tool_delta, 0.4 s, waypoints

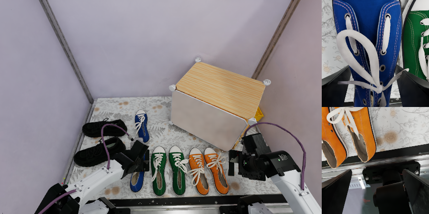R 341 724 246, 2 94 33, 99 4 -16, 86. L -117 828 324, 5 86 50, 100 -5 -1, 72. Camera 894, 0 75 66, 100 0 0

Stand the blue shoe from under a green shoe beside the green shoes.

R500500500501500500501 L495488508508501500459
